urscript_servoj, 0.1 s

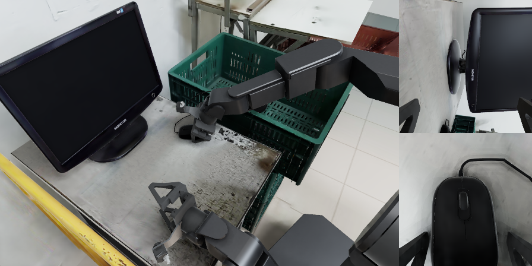R joints -80 -5 104 -58 -89 -23 51, 565 128 18, 36 20 -91, 67 -74 10, 77. L joints -4 -16 26 130 113 52 3, 385 390 113, 96 24 -17, 16 4 99, 99. Camera 101 502 677, 51 -43 -75, -64 -77 0
servoj([-1.3917, -0.0860, 1.8109, -1.0194, -1.5467, -0.4067, 0.8901]) # right
rq_move(58) # right
servoj([-0.0622, -0.2869, 0.4610, 2.2704, 1.9688, 0.9045, 0.0540]) # left
rq_move(2) # left

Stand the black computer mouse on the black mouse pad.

servoj([-1.3924, -0.0856, 1.8085, -1.0230, -1.5459, -0.4099, 0.8900]) # right
rq_move(79) # right
rq_move(1) # left
